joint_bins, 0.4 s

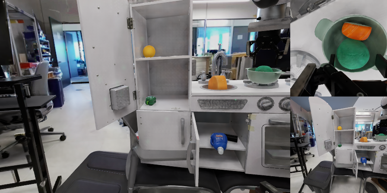R joints -16 29 -5 -94 -8 133 43, 672 -269 104, 11 -16 -98, 85 53 0, 71. Camera 183 434 173, 92 -30 -25, -33 -94 -6

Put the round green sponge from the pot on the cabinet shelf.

127 133 128 129 128 133 129 208
